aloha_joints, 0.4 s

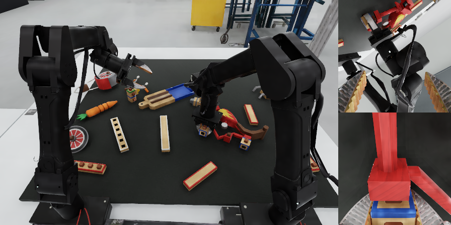R joints 29 116 76 -50 0 55, 320 -117 30, 0 -1 -100, -46 -89 0, 31. L joints -3 121 107 -78 63 -50, 398 120 217, -6 -89 -45, 78 -33 54, 59. Camera -195 -3 566, 75 4 -66, 4 -100 -1
[-0.044, 2.118, 1.868, -1.359, 1.106, -0.865, 0.65, 0.511, 2.029, 1.329, -0.866, 0.006, 0.961, 0.34]

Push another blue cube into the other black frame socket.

[-0.044, 2.118, 1.868, -1.359, 1.106, -0.865, 0.65, 0.499, 2.044, 1.365, -0.879, 0.017, 0.951, 0.00]
